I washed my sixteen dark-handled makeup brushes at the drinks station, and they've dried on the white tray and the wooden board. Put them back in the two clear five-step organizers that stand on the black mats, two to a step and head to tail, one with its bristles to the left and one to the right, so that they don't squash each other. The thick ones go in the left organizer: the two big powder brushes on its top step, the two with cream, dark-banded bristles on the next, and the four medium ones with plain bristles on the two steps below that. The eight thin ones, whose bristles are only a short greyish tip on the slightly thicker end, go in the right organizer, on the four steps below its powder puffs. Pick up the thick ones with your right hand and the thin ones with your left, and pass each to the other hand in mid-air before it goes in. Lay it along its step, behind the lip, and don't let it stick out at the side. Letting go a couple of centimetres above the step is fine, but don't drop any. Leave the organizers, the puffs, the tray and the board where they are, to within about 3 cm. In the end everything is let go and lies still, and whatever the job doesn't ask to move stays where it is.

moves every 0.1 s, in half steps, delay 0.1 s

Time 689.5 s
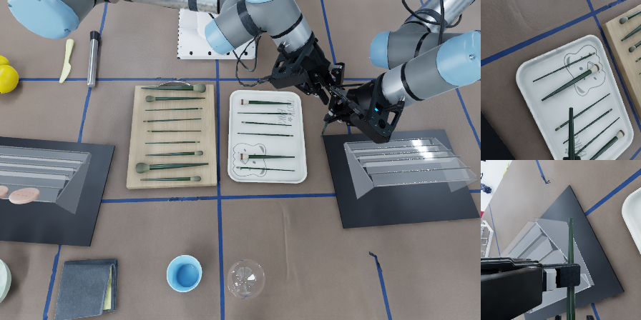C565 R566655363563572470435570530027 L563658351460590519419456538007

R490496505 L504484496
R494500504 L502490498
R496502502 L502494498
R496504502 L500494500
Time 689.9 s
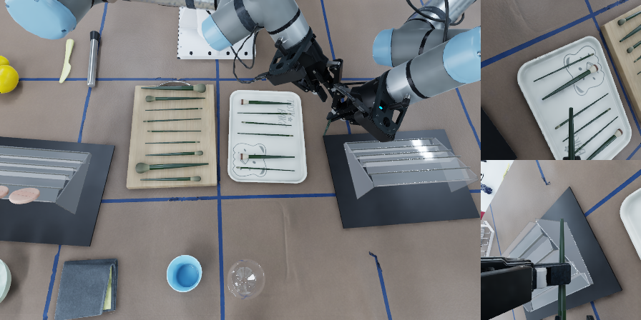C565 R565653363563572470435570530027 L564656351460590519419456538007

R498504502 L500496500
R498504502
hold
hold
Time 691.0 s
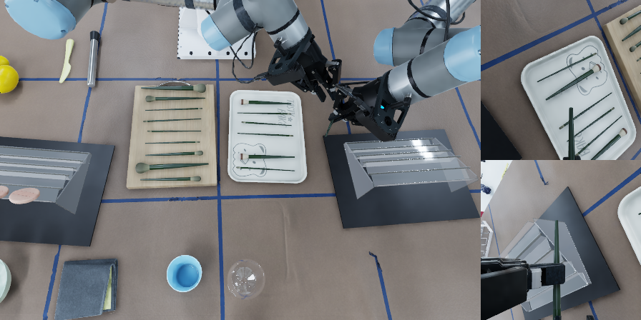C565 R565654364563572470435570530027 L566657351462591517419459541007

L600612505449540475493
L618620504439548471493
L632618505434556465493
L644606503428562460493
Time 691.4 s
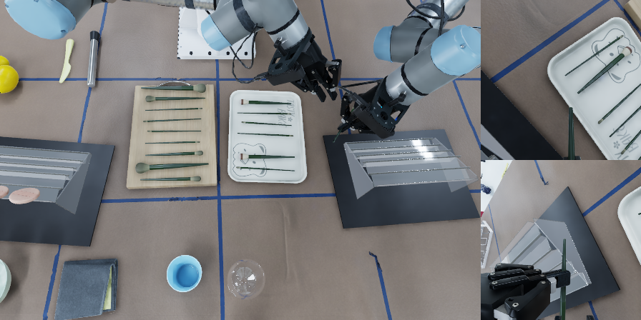C565 R565654364563572470435570530027 L578670351472596503424476560007

L650588501426564454493
L654566502426566450493
L652540502426566448493
L646516501431564446493
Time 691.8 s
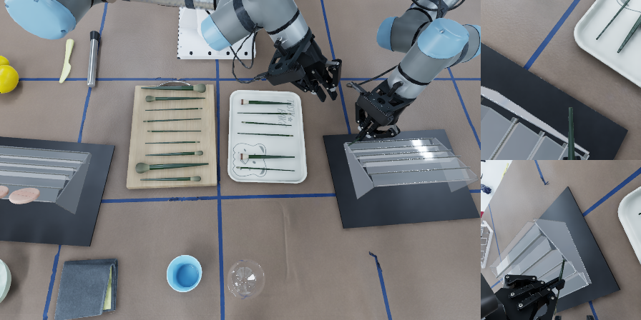C565 R565654364563572470435570530027 L596682351488597478441510580007

L638492503433560447493
L624474502438554449493
L610462503444548451493
L592454505452540458493
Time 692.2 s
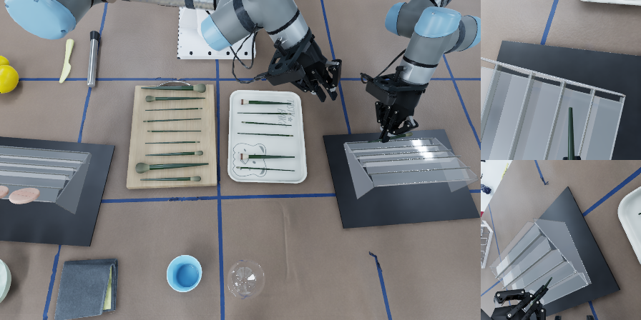C565 R565654364563572470435570530027 L613683351500588453469544584007

L574456504462532464493
L552464505473522473493
L534476504483514483493
L518486503491508490493
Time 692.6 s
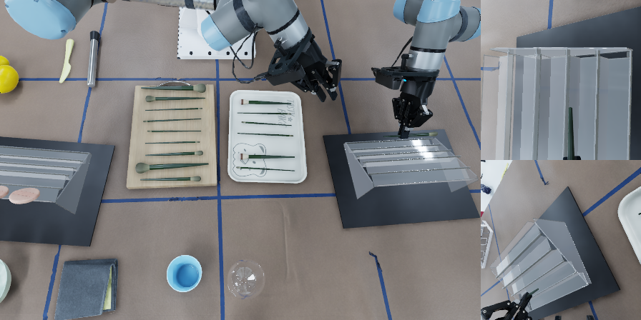C565 R565654364563572470435570530027 L622678352505579439489562578007

L508492502494504496493
L502496500
hold
hold
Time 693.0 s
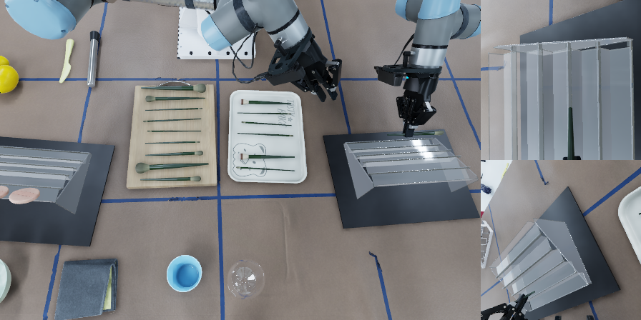C565 R565654364563572470435570530027 L624676352506577436492564576007

hold
hold
L500514496
L499540488
L497552484502498500493
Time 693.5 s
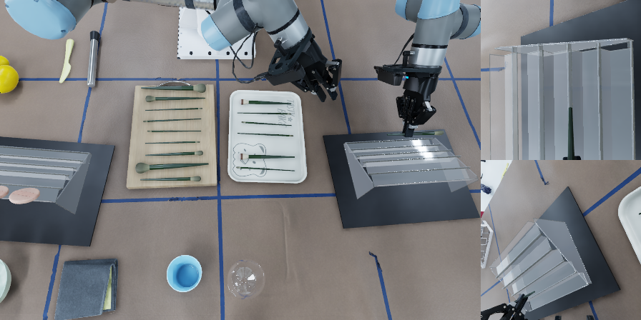C565 R565654364563572470435570530027 L624676352506576436493565576007

L495546486
L497532490
L496518494
L498510496
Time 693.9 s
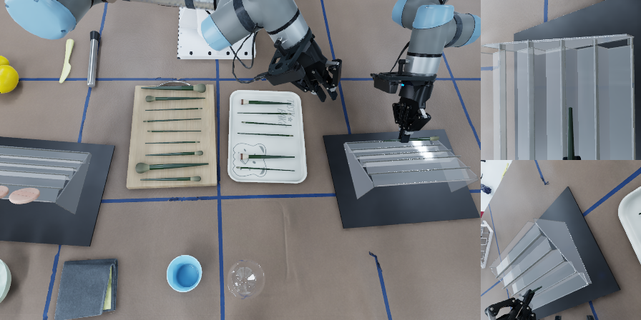C565 R565654364563572470435570530027 L624682350506577436492564576007

L498506498
hold
hold
hold
